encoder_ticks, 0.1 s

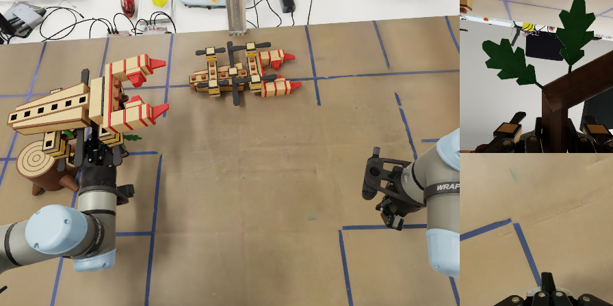R joints 75 -106 139 -124 -89 -85, 337 -319 108, 0 0 -100, 94 -34 0, 0. L joints -78 -92 -142 -126 -85 -7, 534 328 188, 99 13 -1, -13 98 -12, 25. Camera 181 -18 786, 41 5 -91, -2 -100 -7
2902,847,3627,641,1030,1081,0,1165,997,438,612,1084,1971,25

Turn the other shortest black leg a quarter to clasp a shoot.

2902,847,3627,641,1030,1081,0,1165,997,439,615,1081,1972,0
